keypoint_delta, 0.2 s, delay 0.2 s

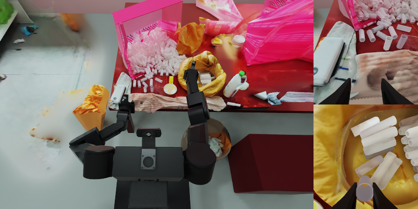R 257 1107 839, 11 88 46, 97 1 -24, 20. L -179 1069 612, 9 47 88, 99 0 -10, 40. Camera 1198, 0 88 48, 100 0 0

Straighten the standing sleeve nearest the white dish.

R500504499513501495488500501 L500500500504500500496500501
